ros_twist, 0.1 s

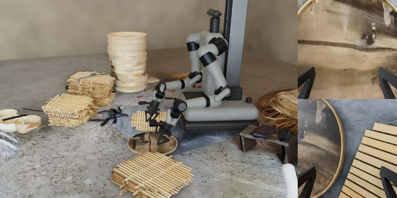R 452 95 72, 35 47 -81, 26 -88 -40, 90. L 416 351 71, 49 -25 -84, 4 -95 30, 90. Base. Camera 554 1966 908, -5 -94 -34, -100 5 0

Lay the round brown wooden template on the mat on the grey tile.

right_twist: {linear: {x: 0.041, y: 0.256, z: 0.006}, angular: {x: 0.15, y: -0.08, z: 0.22}}
right_gripper: {position: 0.089}
left_twist: {linear: {x: -0.006, y: 0.286, z: -0.005}, angular: {x: 0.14, y: -0.07, z: 0.31}}
left_gripper: {position: 0.089}
cmd_vel: {linear: {x: 0.000, y: 0.000}, angular: {z: 0.01}}
